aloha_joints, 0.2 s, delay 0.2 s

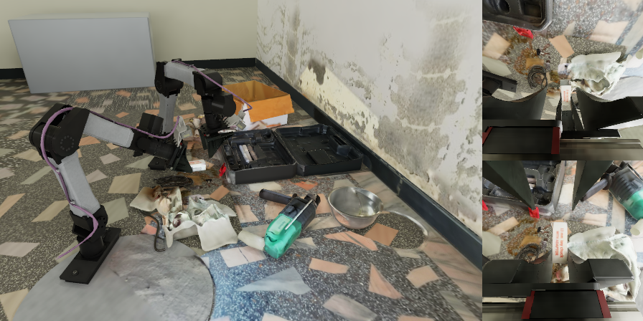R joints 70 82 45 2 33 22, 205 21 144, 75 46 -48, 52 -85 -1, 27. L joints -39 109 108 -85 -6 -68, 270 73 190, 12 4 -99, 49 -87 3, 67. Camera 523 -958 729, -12 87 -48, 99 13 0
[-0.676, 1.907, 1.892, -1.479, -0.107, -1.182, 0.76, 1.230, 1.433, 0.789, 0.032, 0.580, 0.376, 0.31]

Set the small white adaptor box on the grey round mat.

[-0.712, 1.849, 1.886, -1.447, -0.090, -1.053, 0.75, 1.080, 1.289, 0.702, 0.029, 0.533, 0.338, 0.00]
